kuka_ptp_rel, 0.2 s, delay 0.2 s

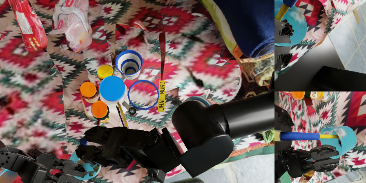R joints -59 -40 86 -133 89 -27 42, 290 121 193, 33 70 -63, -79 57 22, 19. L joints -69 70 -112 -102 15 -25 -50, 216 175 67, -36 -61 -70, -82 57 -8, 7. Camera 158 6 865, 34 -8 -94, -23 -97 0

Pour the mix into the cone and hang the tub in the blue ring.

R: PTP_REL {A1 0.08, A2 0.06, A3 0.07, A4 -0.02, A5 0.06, A6 0.04, A7 0.04}
R: GRIP(0.0)
L: GRIP(0.0)
